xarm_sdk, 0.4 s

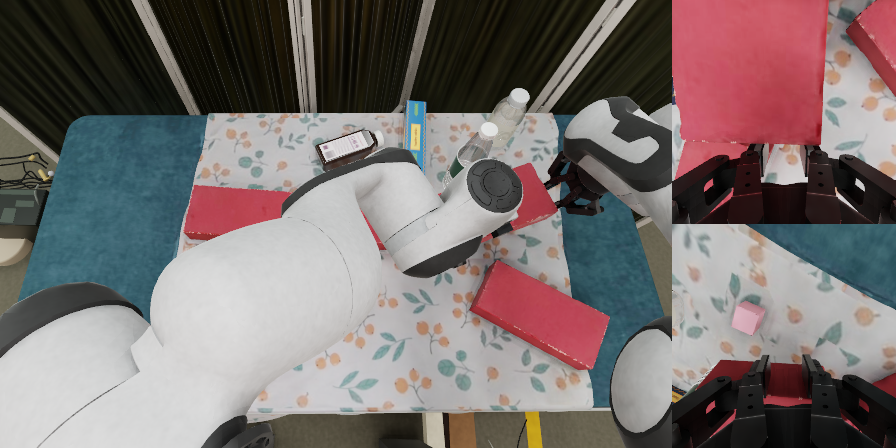R 602 -441 124, 10 18 -98, -91 -37 -16, 29. L 499 -201 112, 15 -3 -99, -92 -38 -13, 29. Camera 222 -9 852, 38 0 -93, 4 -100 1
right.set_servo_cartesian([601.6, -440.6, 124.3, -170.5, 7.5, -66.7])
right.set_gripper_position(293)
left.set_servo_cartesian([499.4, -200.6, 112.4, -172.5, -4.9, -68.0])
left.set_gripper_position(295)

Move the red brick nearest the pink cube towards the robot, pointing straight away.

right.set_servo_cartesian([579.4, -407.4, 126.6, -173.6, 8.6, -58.6])
right.set_gripper_position(292)
left.set_servo_cartesian([462.9, -215.0, 134.6, -174.7, -7.8, -59.6])
